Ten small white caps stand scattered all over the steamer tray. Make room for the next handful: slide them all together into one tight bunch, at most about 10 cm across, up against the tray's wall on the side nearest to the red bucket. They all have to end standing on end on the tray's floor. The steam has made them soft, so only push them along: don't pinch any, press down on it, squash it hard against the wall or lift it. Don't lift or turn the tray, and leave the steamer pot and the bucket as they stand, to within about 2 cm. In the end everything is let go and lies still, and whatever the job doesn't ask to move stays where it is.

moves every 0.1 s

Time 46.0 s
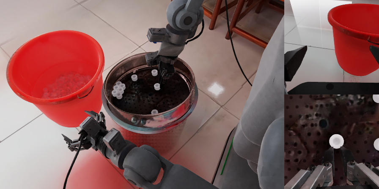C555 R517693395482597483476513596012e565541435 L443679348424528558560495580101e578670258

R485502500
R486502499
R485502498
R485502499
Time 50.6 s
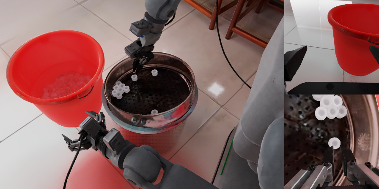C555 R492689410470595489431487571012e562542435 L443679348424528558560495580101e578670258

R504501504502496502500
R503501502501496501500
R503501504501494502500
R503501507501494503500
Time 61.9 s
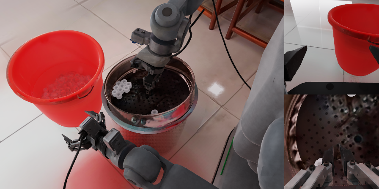C555 R507685376484597485544521587012e571584455 L443679348424528558560495580101e578670258

R516493467494515499500
R514495474496513499500
R511496480497510499500
R507498487498505499500
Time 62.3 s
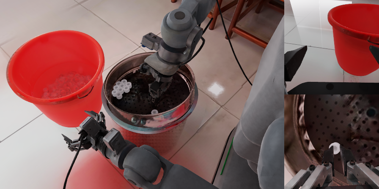C555 R512683366482597483558525578012e571597455 L443679348424528558560495580101e578670258

R506498490499505500500
R506498490499506500500
R507498490499504500500
R505499493499504499500
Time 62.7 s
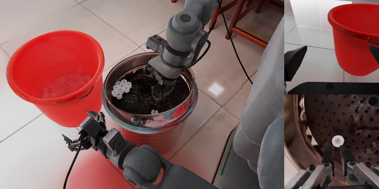C555 R514683363481597483563526573012e570599454 L443679348424528558560495580101e578670258

R505499493499504499500
R505499493499504500500
R505499493499504500500
R504499493499503500500
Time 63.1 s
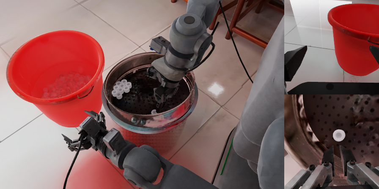C555 R516682360480596482568527569012e570600453 L443679348424528558560495580101e578670258

R502499496
hold
hold
hold
R500513500
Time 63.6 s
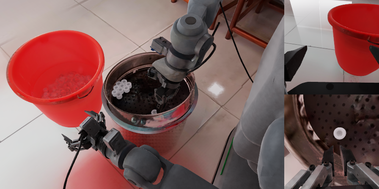C555 R516683359479596482568527568012e569601453 L443679348424528558560495580101e578670258

R501525500501500499500
R502523503
R499511503
R496505504503500499500
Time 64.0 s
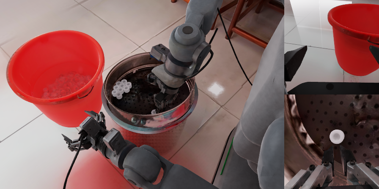C555 R516689359481597483568525569012e568603452 L443679348424528558560495580101e578670258

R496503505505500499500
R494502506507500499500
R493502508508500499500
R493502508507500499500
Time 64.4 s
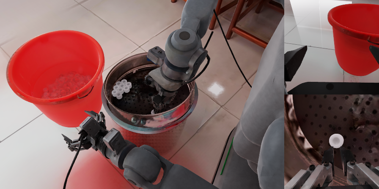C555 R515690361483598492568518571012e562601448 L443679348424528558560495580101e578670258

R493502508506500499500
R492502508505500499500
R492502507504500499500e489491494
R492502508504500500500e491491494
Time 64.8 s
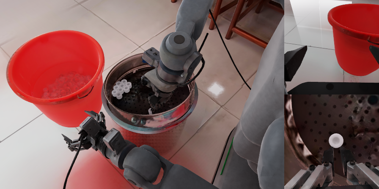C555 R513690363484599498568513572012e558599446 L443679348424528558560495580101e578670258

R492501508505500500500
R492502509505501500500
R490502509504501501500
R490503511505500500500
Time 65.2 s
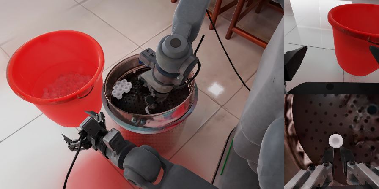C555 R510691366484599503568509573012e555597444 L443679348424528558560495580101e578670258

R489503511506499499500
R488502511505499499500
R488502512503500499500
R488502512
